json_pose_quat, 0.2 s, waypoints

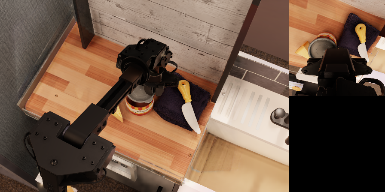R 333 -14 84, 0 -3 -100, 37 -93 3, 7. Camera 22 -147 866, 34 17 -93, 45 -89 0
{"arm": {"position": [0.333, -0.014, 0.084], "rotation": [0.014, 0.982, 0.187, -0.003], "gripper": 0.007}}

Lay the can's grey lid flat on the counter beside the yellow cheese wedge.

{"arm": {"position": [0.303, 0.002, 0.081], "rotation": [0.014, 0.988, 0.151, 0.000], "gripper": 0.000}}
